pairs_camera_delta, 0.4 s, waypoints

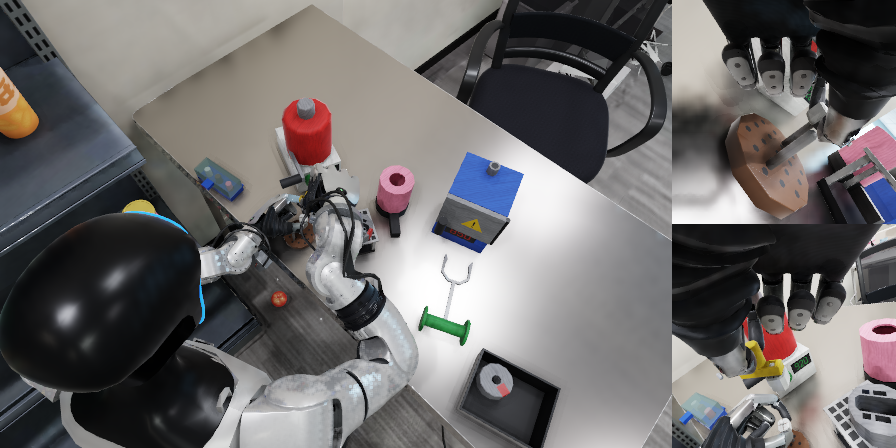R -46 -46 701, -68 13 72, -31 84 -44, 11, tips 15 -91 134, 14 -116 132, 15 -88 86, 26 -92 78, 38 -100 70. L -58 -9 835, 93 19 30, 4 -89 45, 14, tips 7 89 128, 7 119 127, 11 95 81, 26 99 78, 41 102 69. Camera 781, 0 -45 -89

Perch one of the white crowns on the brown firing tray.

R: position x=+0 y=+0 z=+0 rotation rx=+0.0 ry=+0.1 rz=-0.1 grip=-11 thumb thumb_x=+0 thumb_y=+0 thumb_z=+0 index index_x=+0 index_y=+0 index_z=+0 little little_x=+0 little_y=+0 little_z=+0 | L: position x=-1 y=+5 z=+4 rotation rx=-0.5 ry=-0.3 rz=+0.4 grip=-14 index index_x=+0 index_y=+0 index_z=+0
